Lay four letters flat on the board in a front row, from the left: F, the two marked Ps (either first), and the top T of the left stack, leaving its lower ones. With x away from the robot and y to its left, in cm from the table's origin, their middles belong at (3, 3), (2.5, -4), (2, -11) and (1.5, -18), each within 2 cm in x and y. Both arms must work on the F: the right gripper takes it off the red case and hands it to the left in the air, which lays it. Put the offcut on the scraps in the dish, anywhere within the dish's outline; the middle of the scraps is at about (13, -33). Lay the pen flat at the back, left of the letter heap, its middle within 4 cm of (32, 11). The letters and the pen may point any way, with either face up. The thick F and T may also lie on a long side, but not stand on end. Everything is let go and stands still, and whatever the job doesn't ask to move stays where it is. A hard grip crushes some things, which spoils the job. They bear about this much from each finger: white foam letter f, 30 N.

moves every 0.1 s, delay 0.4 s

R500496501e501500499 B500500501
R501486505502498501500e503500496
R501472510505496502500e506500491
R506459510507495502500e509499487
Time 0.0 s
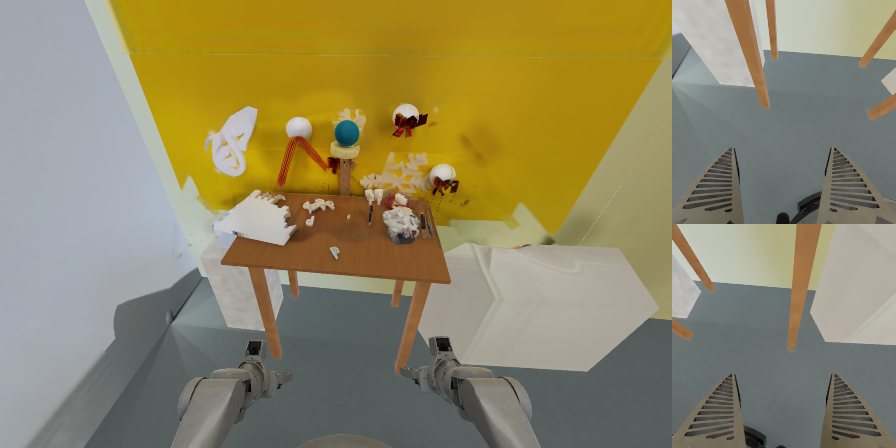C536 R566709353500585552600500500119e555605232 L452711349501587549600500499118e440605232 E500536

R505447509508494502500e511499484
R504437507509492501500e513498482
R500430504510490501500e514497480
R496426499510489501500e515496479
R492425493509489500500e515496479
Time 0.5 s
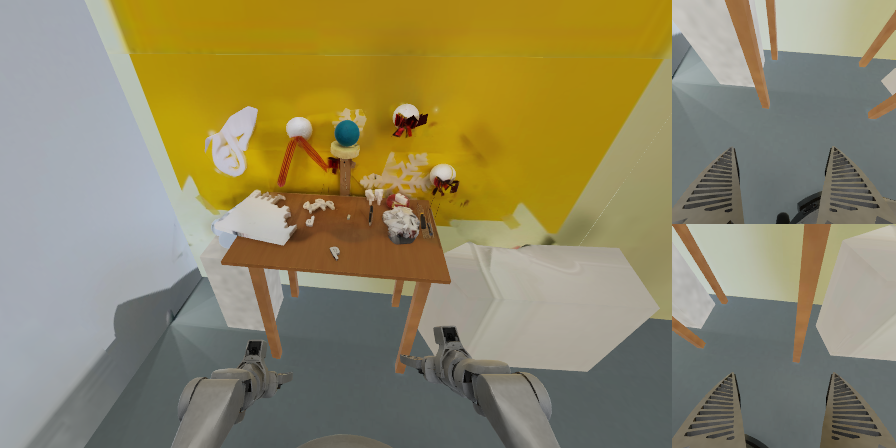C536 R566695357493581559600504506119e557605229 L452711349501587549600500499118e440605232 E500536

R488427487509489500500e514495480
R485432483508489500500e514494481
R484440481506490499500e513495484
R486450481505491499500e510495487
R489463484504493499500e508496489
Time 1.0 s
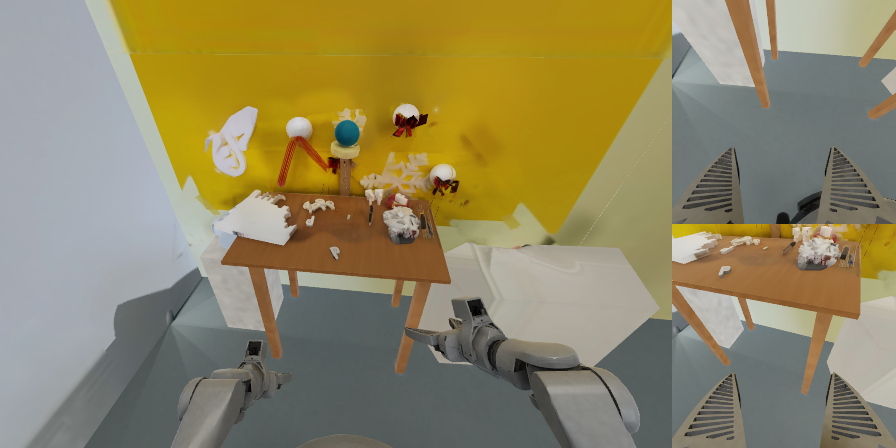C536 R562657358479569569597504526119e564604220 L452711349501587549600500499118e440605232 E500536

R494480489502496499500e505497492
R499493495e502498496
R502499498
R502500499
R502500499
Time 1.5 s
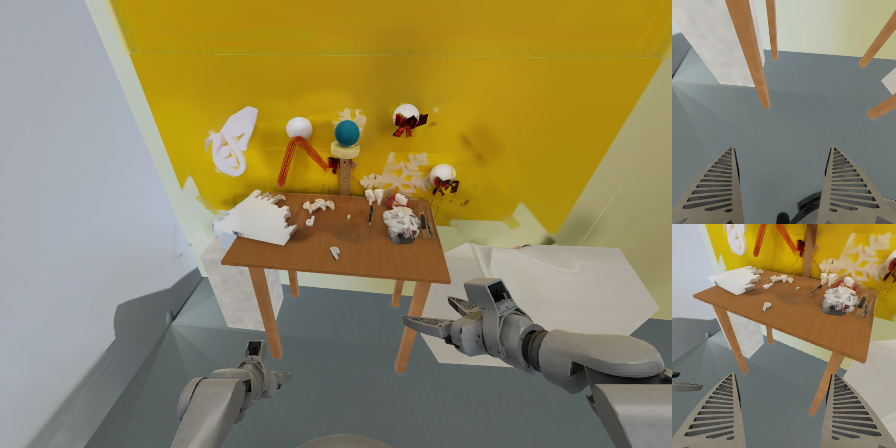C536 R554631350467562572591501541119e569602214 L452711349501587549600500499118e440605232 E500536

R502500499
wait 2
L501496506501501500500e497500501
L504485521505505498500e489499506
L509469540509509496500e478497513
L513451556513514496500e468493520
L517435564515519496500e459489526
L523423562516524495500e453482531
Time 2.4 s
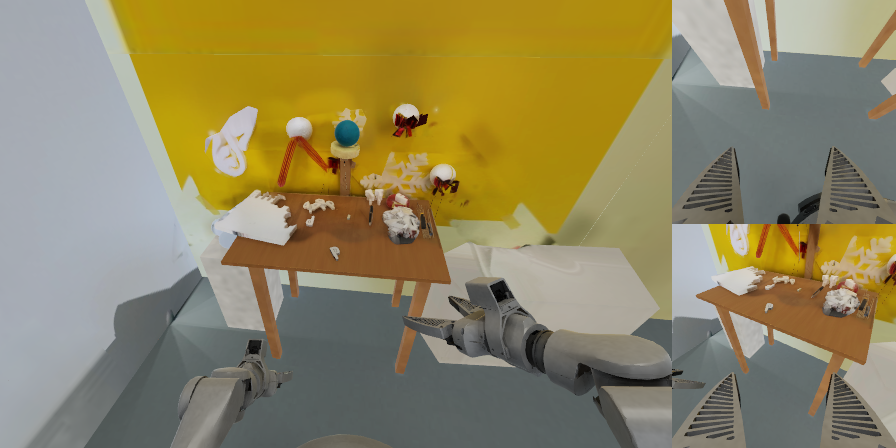C536 R554630349467562571591500542119e570602213 L453709352503586551600499496118e436605235 E500536

L528414553516528496500e449475533
L530411537515530498500e447467534
L531413518513532499500e447459533
L526420499510534501500e450451531
L519429481507534504500e454446528
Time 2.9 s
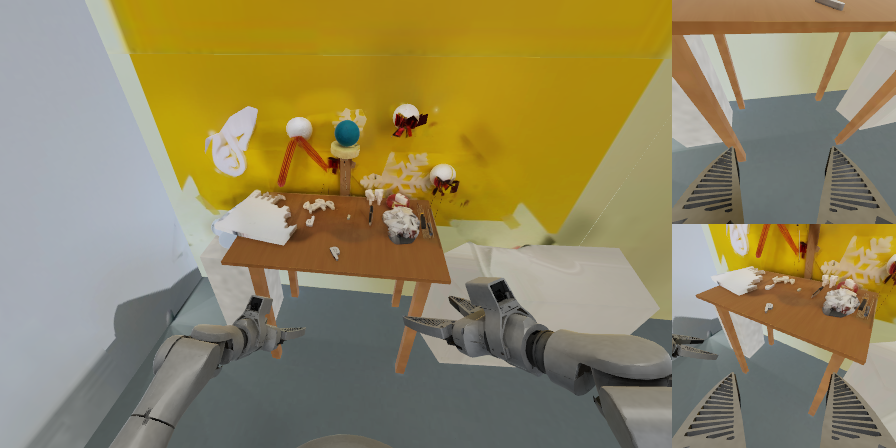C536 R554630349467562571591500542119e570602213 L464682377529572563593493464118e420599245 E500536

L511440468504532506500e460443522
L503450458501529506500e467443517
L493459456499525507500e473445511
L488469456497521507500e479450507
L486475461497517506500e485457504
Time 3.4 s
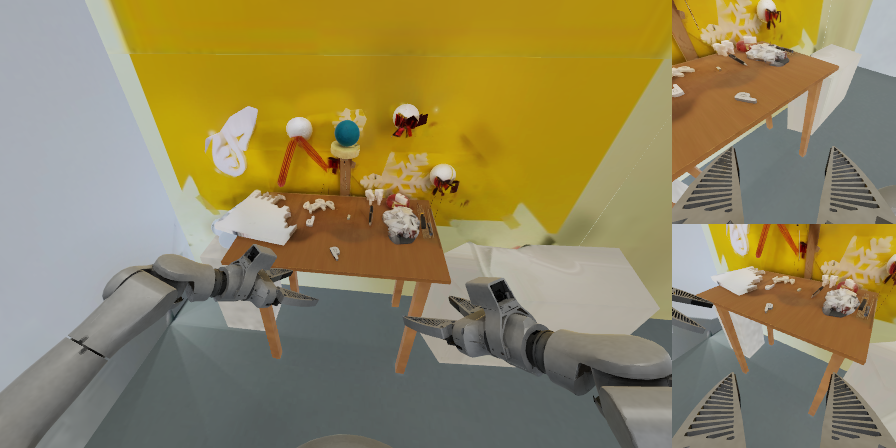C536 R554630349467562571591500542119e570602213 L481640374566563541552502415118e395575260 E500536

L487481470498513505500e490468501
L491489482499507504500e495481500
L497495493500503501500e498492500
L501498496
L501499497
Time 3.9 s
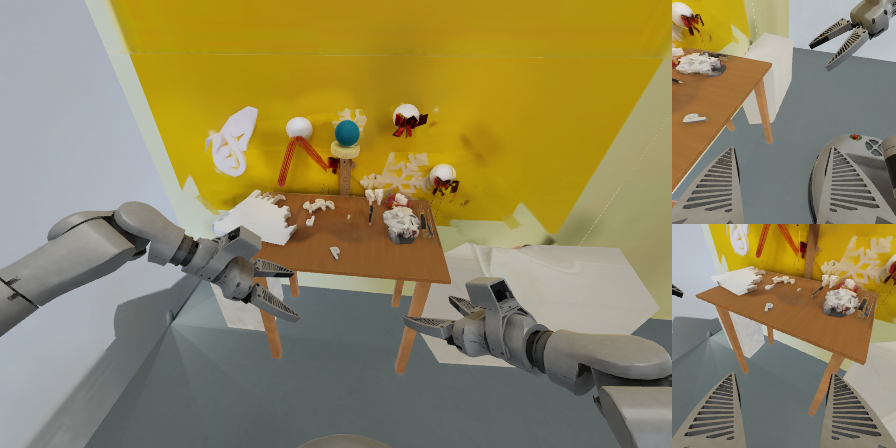C536 R554630349467562571591500542119e570602213 L477626355569570515521501402118e385554264 E500536

L501500498
L502500498
L502500498
L501499498
L501499498
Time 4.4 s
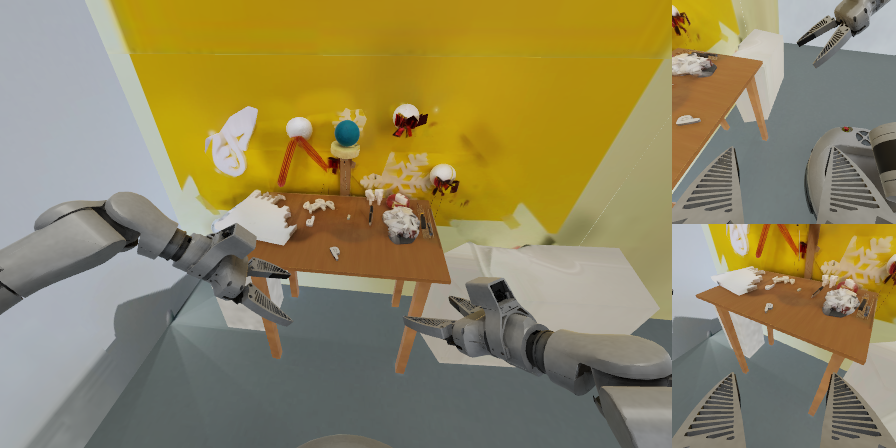C536 R554630349467562571591500542119e570602214 L476624352569572512517501401118e384550265 E500536

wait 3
B505501500
B509502500
B514504500
B518505500
B520506500
B521506500
B521506500
B521506500
B522506500
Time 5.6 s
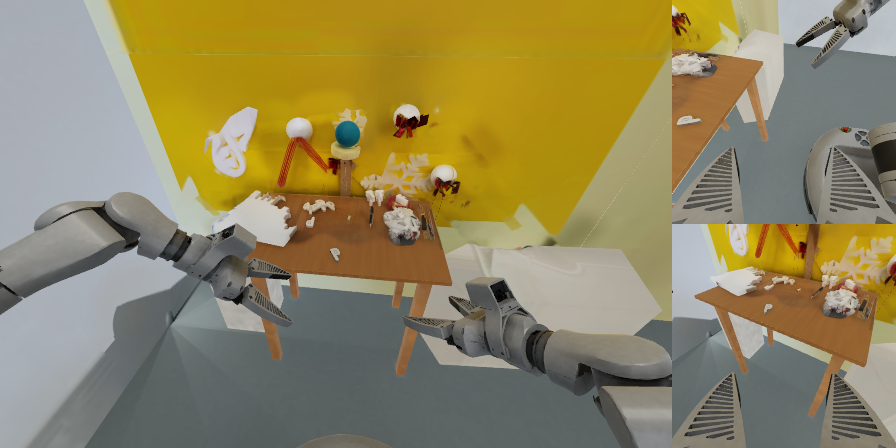C536 R552633347467562572591500541119e567604211 L474627350569572511516500401118e382553263 E500536

B522506500
B522506500
B522507500
B521507500
B521507500
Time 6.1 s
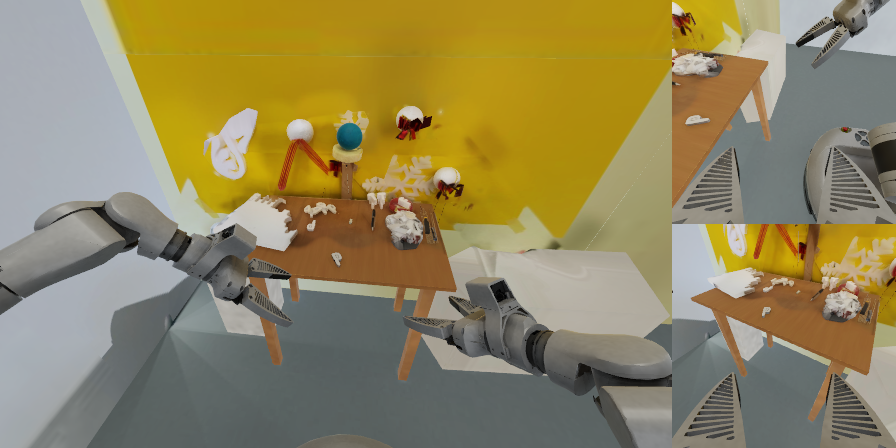C536 R551627350468562572591500540119e565598214 L473621354569572511515500401118e379547268 E500536

B521507500
B521506500
B521506500
B521506500
B521506500
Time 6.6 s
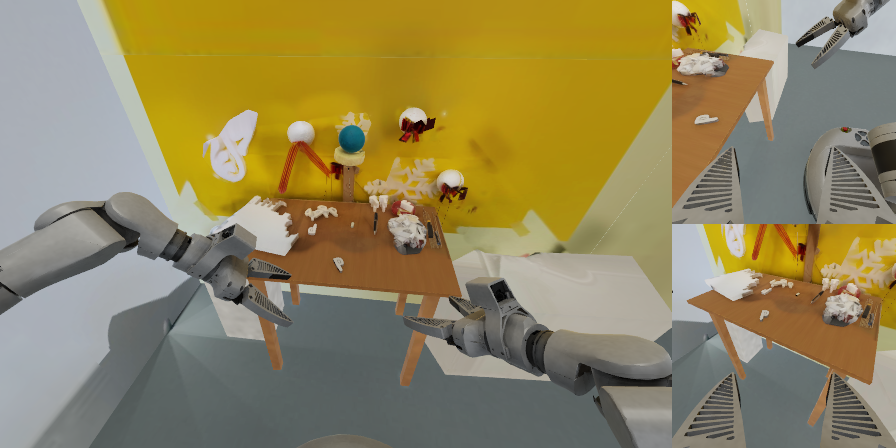C536 R552633346468562572591500541119e567604210 L474627349569572511516500401118e381552263 E500536

B522506500
B522507500
B522507500
B522507500
B521506500
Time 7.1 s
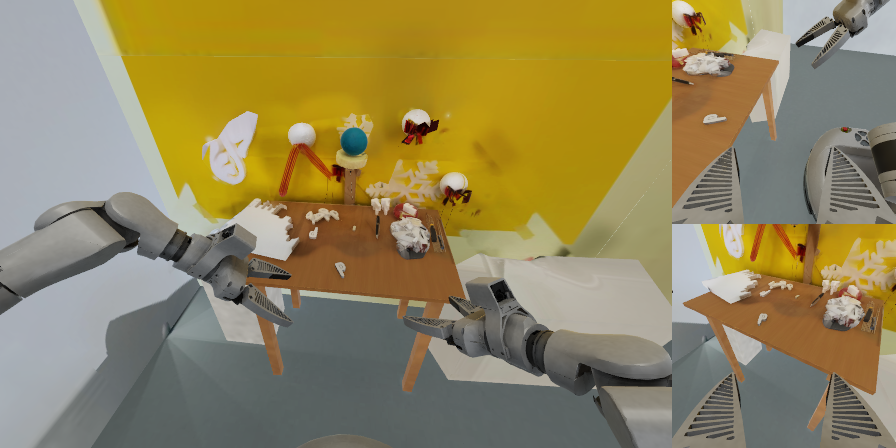C536 R553633348467562571591500542119e569605212 L475627350569572512517500401118e383553262 E500536

B521506500
B521506500
B521506500
B521507500
B521507500
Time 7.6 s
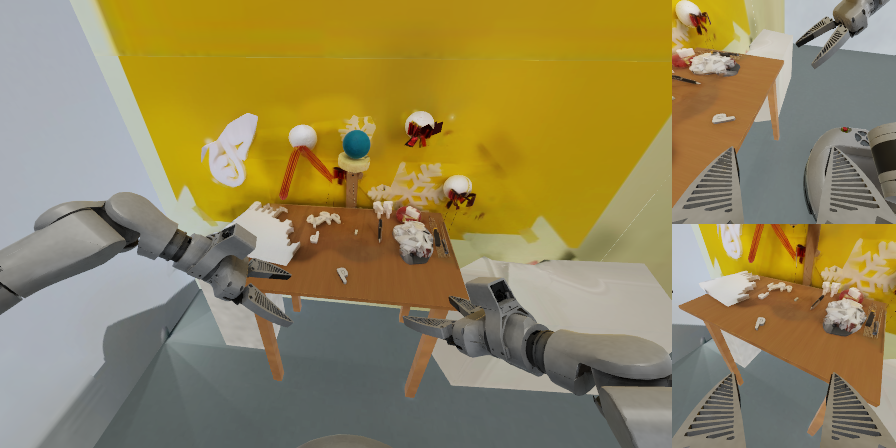C537 R553634350467562572591500541119e568605214 L475628352569572511516500401118e382553265 E500536

B521507500
B522506500
B522506500
B522506501
B521506500
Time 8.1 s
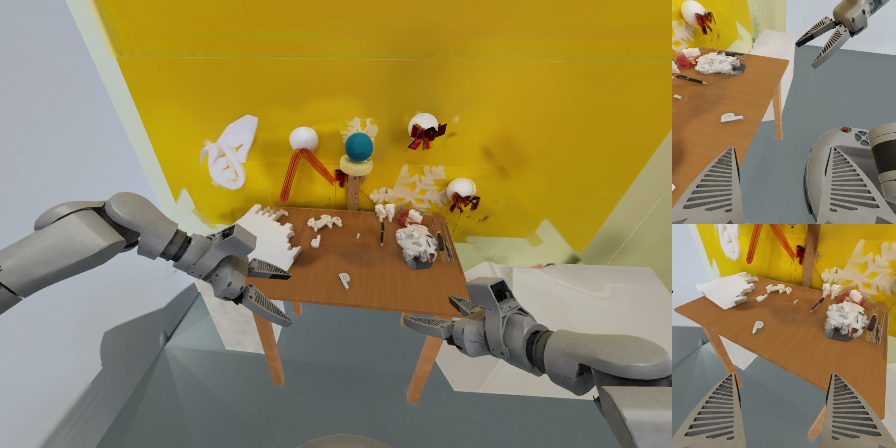C536 R550633348466562571590500543119e568604213 L472627349569572513518500402118e381553261 E500536

B521507500
B521507500
B521507500
B521506500
B522506500
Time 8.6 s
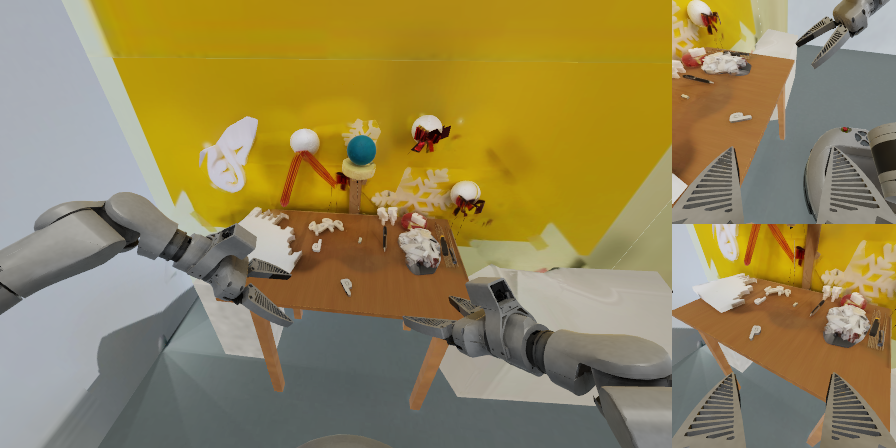C536 R553630350467562572591500542119e568601214 L475624352569572512516500401118e382549265 E500536

B522506500
B522506500
B522507500
B521507500
B521507500
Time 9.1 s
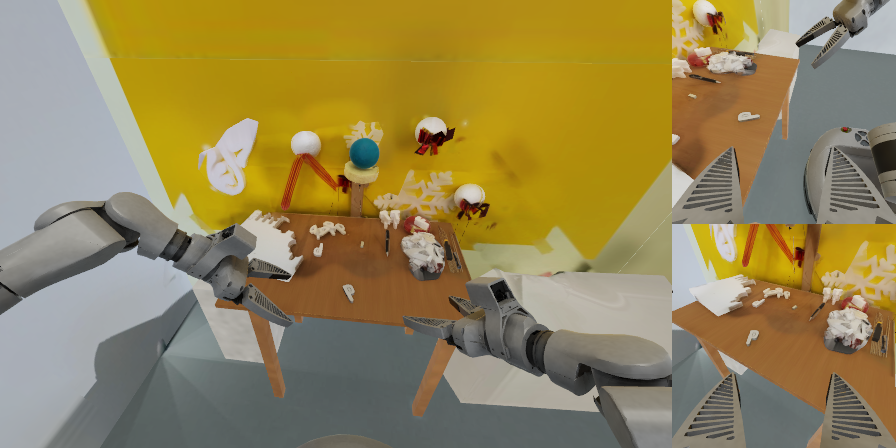C536 R554632347467562571591500542119e570604211 L476626350569572512516500401118e384552262 E500536

B521506500
B521506500
B521506500
B521506500
B521507500
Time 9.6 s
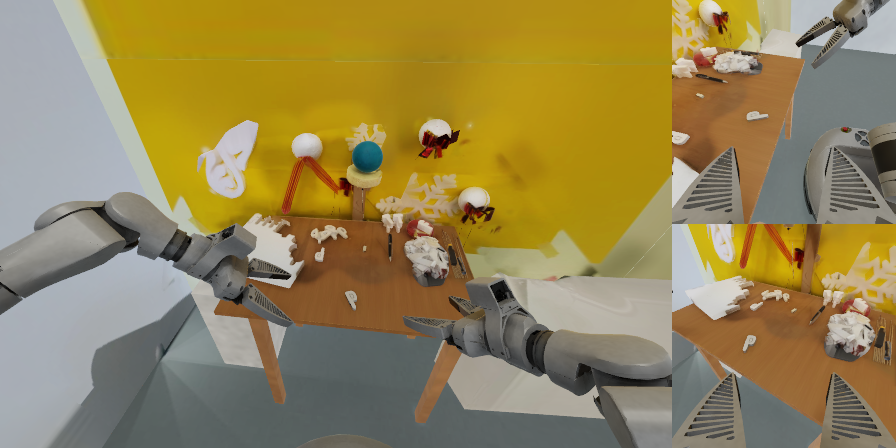C537 R552633346467562571591500542119e568604210 L474627349569572512516500401118e382553261 E500536

B521507500
B522507500
B522506500
B522506500
B522506500
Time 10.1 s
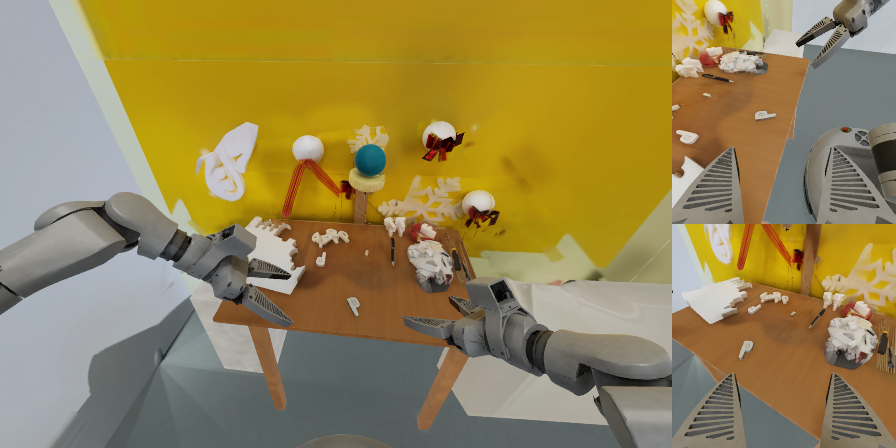C536 R553630344467562572591500541119e568602207 L475624346569572511516500401118e382550259 E500536

B521506500
B521506500
B521507500
B521507500
B521507500
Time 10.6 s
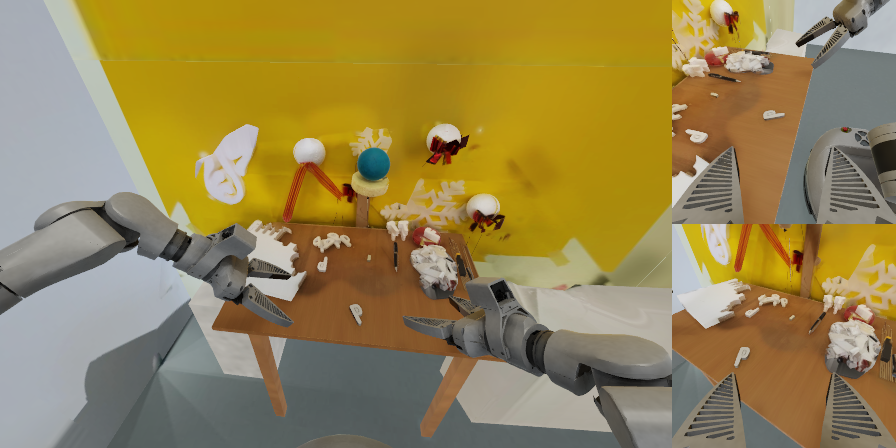C537 R551628349467562572591500541119e566600213 L473622352569572511516500401118e380548265 E500536

B521506500
B521506500
B521506500
B521506500
B522507500
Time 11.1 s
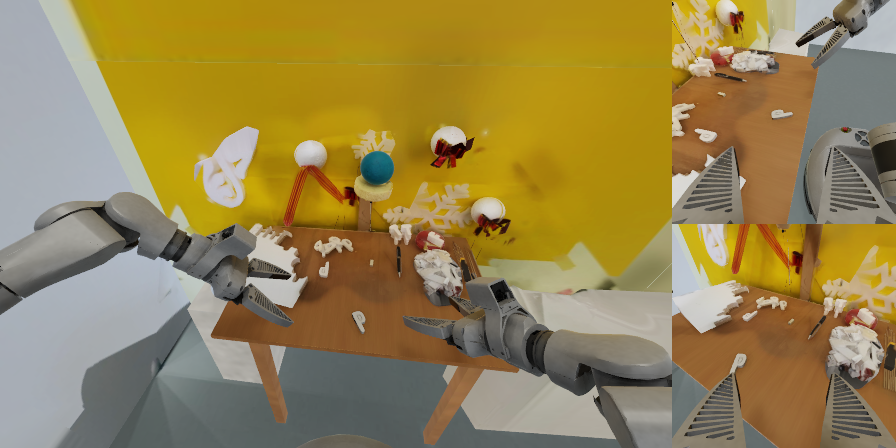C536 R555631346467562571591500542119e571603210 L477625348569572512517500401118e385551260 E500536

B522507500
B522507500
B522506500
B521506500
B521506500
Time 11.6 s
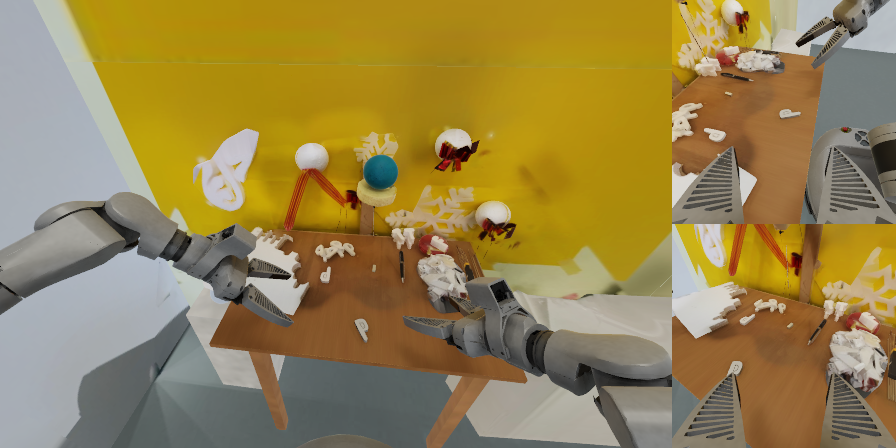C536 R552629345468562572591500541119e566600209 L474623349569572511515500401118e380548263 E500536

B521506500
B521507500
B521507500
B517505500
B512504500
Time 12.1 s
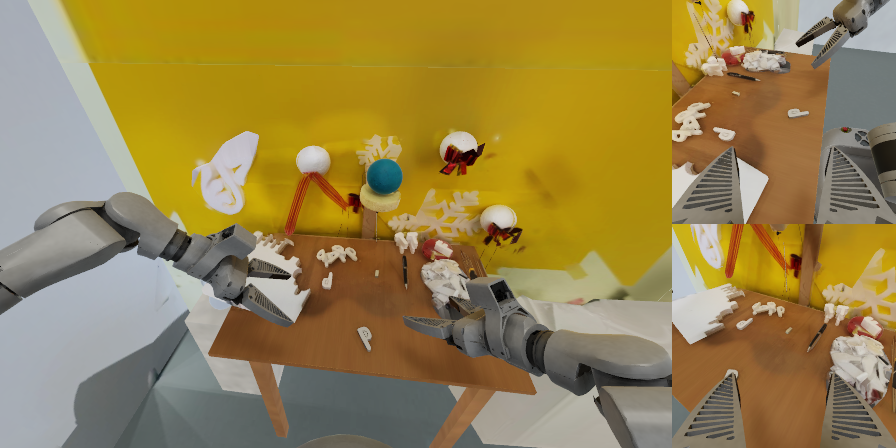C537 R551633346467562572591500541119e566604210 L473627349569572511516500401118e381552262 E500536

B507503500
hold
hold
hold
hold
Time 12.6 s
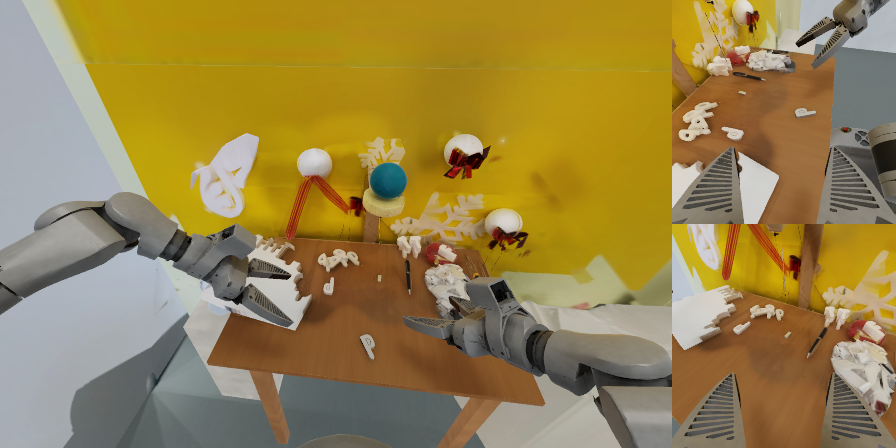C537 R550633347467562571591500542119e566604210 L472627349569572512516500401118e380552262 E500536

R496503501501499499500e501499497
R484510502502496498500e505497492
R465520501503492498500e512494487
R454527498504491499500e517491482
R448531492504491501500e521488480
R449532485503494503500e522487480
R458531481502497504500e521486482
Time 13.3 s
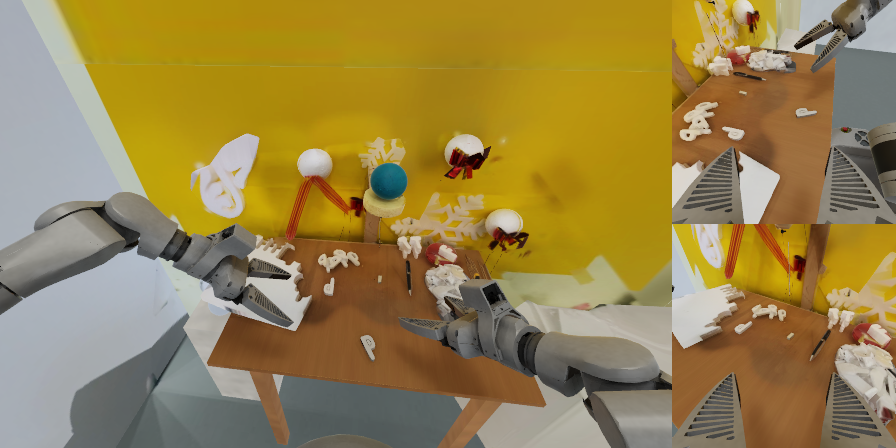C537 R544636348465560572589497546119e569602207 L472627349569572512516500401118e380552261 E500536

R469526480500499504500e517488486
R482517485499499503500e511492491
R493507493e505497496
R497502498
R497501499
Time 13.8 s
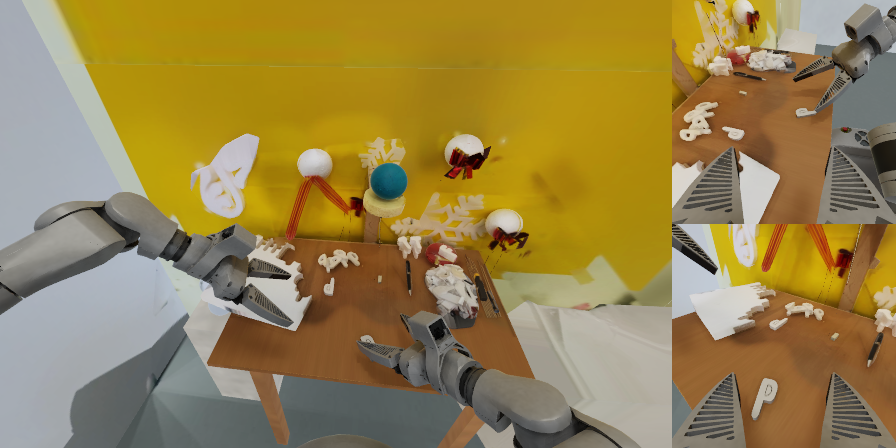C537 R522651341457555571585498553119e577597199 L472627349569572512516500401118e380552261 E500536

R497500499
R497500499
R497500499
R498500499
hold
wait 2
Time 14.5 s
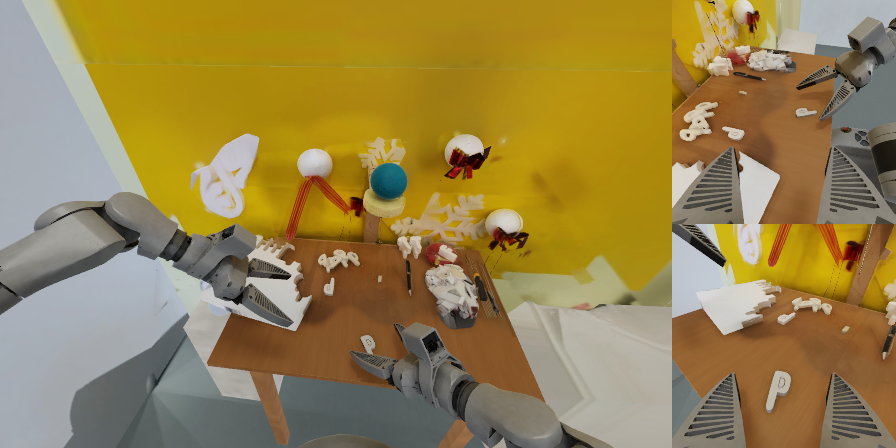C537 R520653340456555571585499553119e579596198 L472627349569572512516500401118e380552261 E500536

R498503501500501500460
R496507503500502500460
R497508506501502500460
R499507508501502500472
R500507507501501499483
R500507507
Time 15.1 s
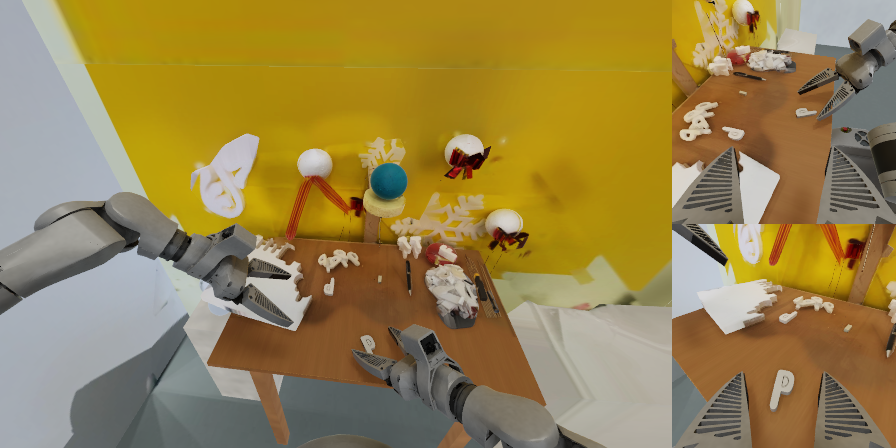C537 R519654339456555571585501553086e579596198 L472627349569572512516500401118e380552261 E500536

R501504506
R501502506
R501501505
R502500504501500500473
R502499504501500500473
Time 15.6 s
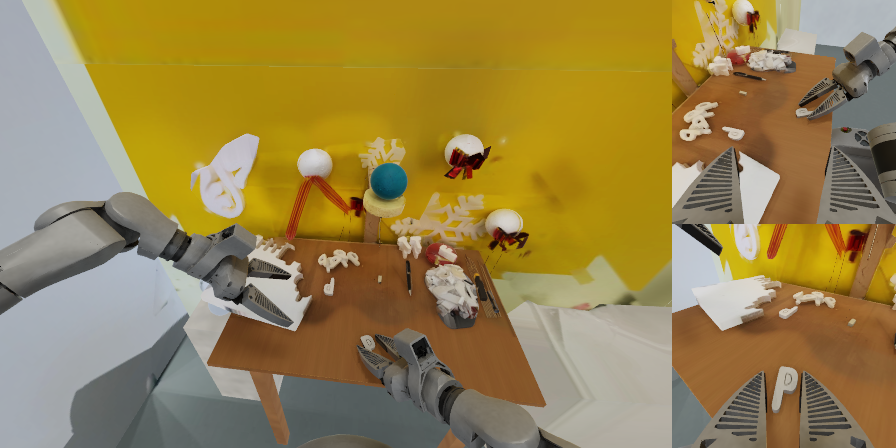C537 R517659341457555571586501552046e576597199 L472627349569572512516500401118e380552261 E500536

R502498503501500499490
R502498503500500499493
R502499503500500499493
R502499502500500500493
R503495499
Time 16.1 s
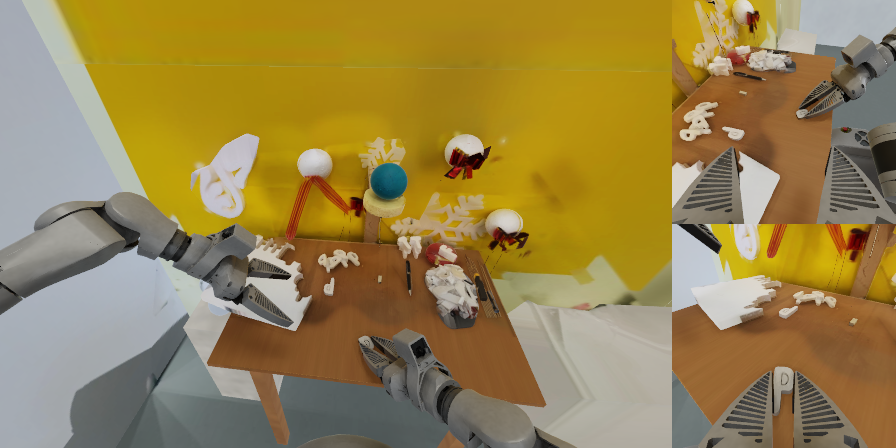C537 R517659341456554572586501552026e576598200 L472627349569572512516500401118e380552261 E500536

R504491498
R502491494
R502491493
R501491493
R501491493
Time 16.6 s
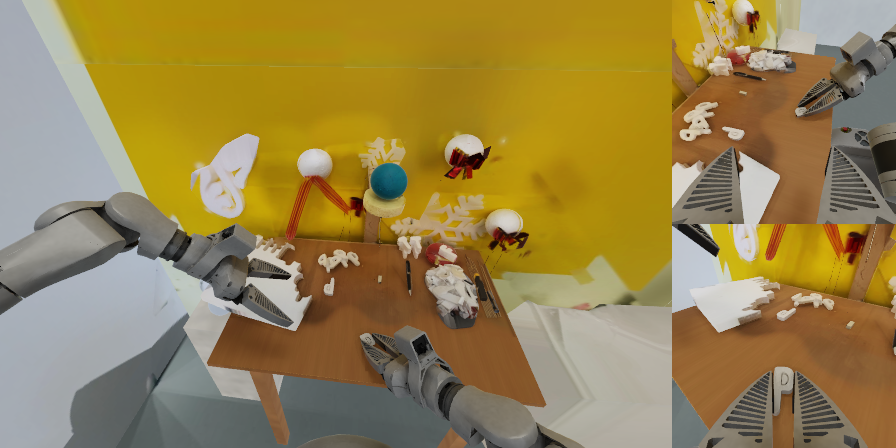C537 R518658342457554572586500552026e576598200 L472627349569572512516500401118e380552261 E500536

R501496494
R500500496
R499501497
R499501498
R499501498
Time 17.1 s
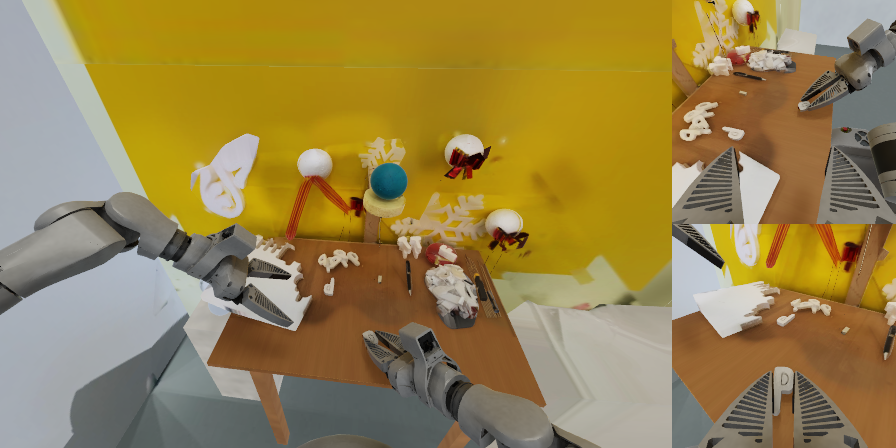C537 R519652340457554572586500552026e577596198 L472627349569572512516500401118e380552261 E500536

R499501498
hold
hold
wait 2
R512500517501505500490e500506510
R532499547501514500490e501516531
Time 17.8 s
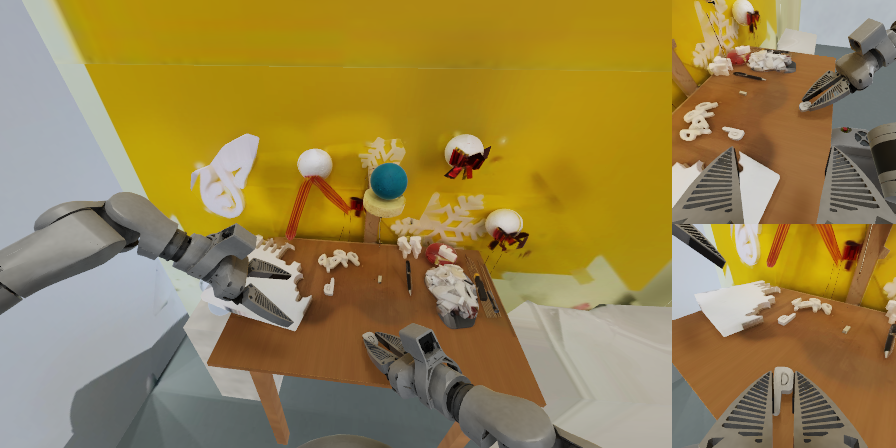C537 R519653340457555572586500552026e577597199 L472627349569572512516500401118e380552261 E500536

R538499554500515499504e502519539
R520497532501507499500e501511524
R506497511
R501499503500501499490
R501499502
R499498501501500500504
R498499501
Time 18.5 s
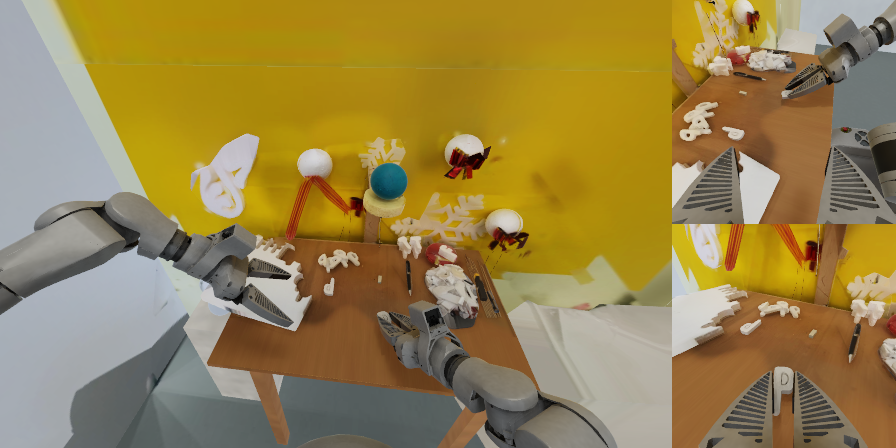C537 R529653355468555577593500538026e578601208 L472627349569572512516500401118e380552261 E500536

hold
R500501499500500500490
hold
R501500500500500500504
hold
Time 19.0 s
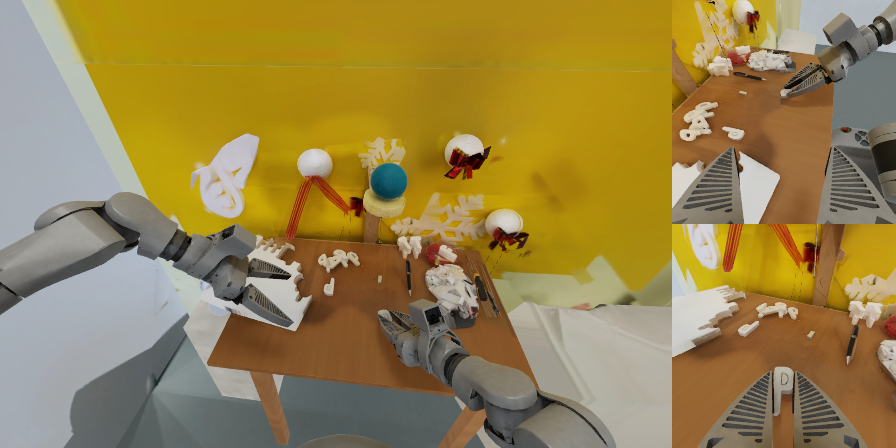C537 R530652355469554578593500537026e578601208 L472627349569572512516500401118e380552261 E500536

hold
R500504503500500500490
R499507505
R497507506500500500504
R497507507
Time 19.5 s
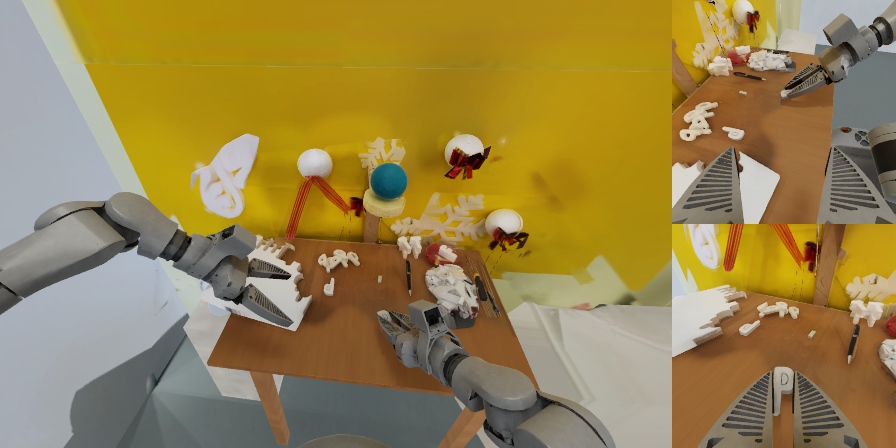C537 R529652355469554578593500537026e578601208 L472627349569572512516500401118e380552261 E500536

R497507507
R497506506
R497503504501500500490
R497501503
R498501502500500500504
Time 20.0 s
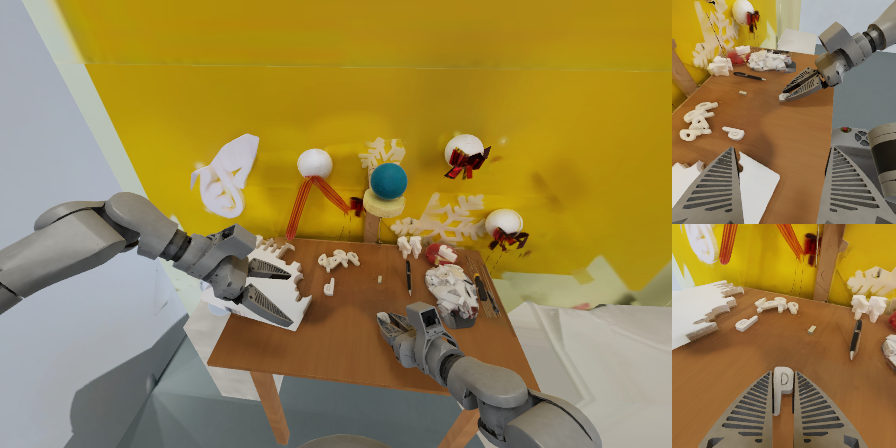C537 R529657357469555578593500537026e577602210 L472627349569572512516500401118e380552261 E500536

R499500502500500500518
R499500501500500500518
R499500501500500501511
hold
R499499501
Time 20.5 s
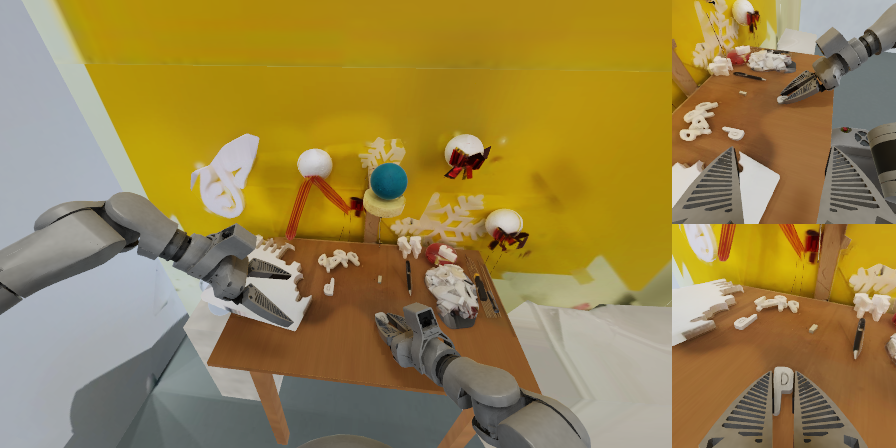C537 R529659358469555578593500537029e576603211 L472627349569572512516500401118e380552261 E500536

R499498501
hold
R500495498
R501491496
R502491494500500499492
R503492493499500499492
R504492493499500500491
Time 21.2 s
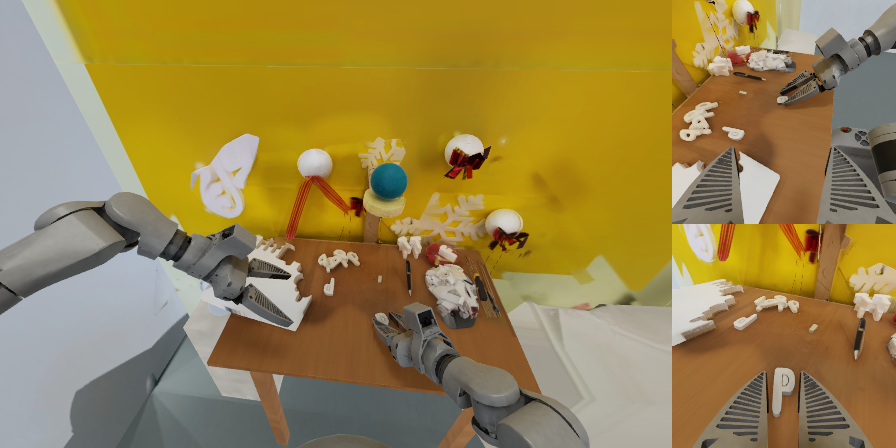C537 R528658359469554578593500537042e576603211 L472627349569572512516500401118e380552261 E500536

R503492493499500500495
R502497494
R502500496
R501502497
R501502498
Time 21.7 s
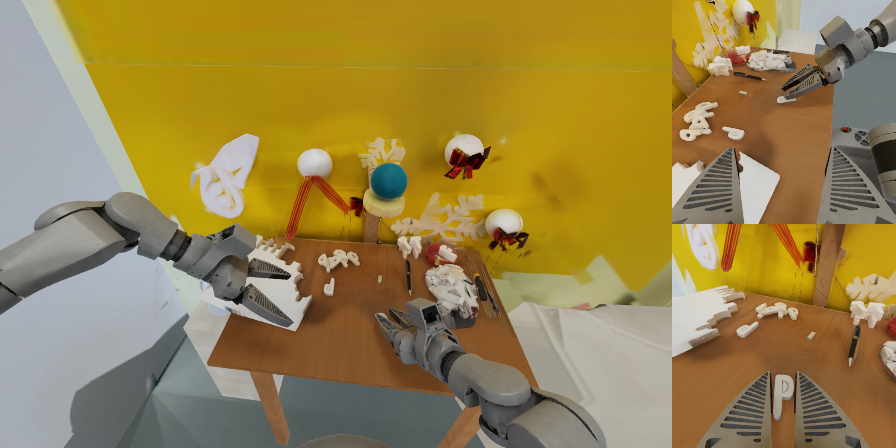C537 R529652357469554578593500537028e577602209 L472627349569572512516500401118e380552261 E500536

R501502498
R501502498
R501501498
hold
hold
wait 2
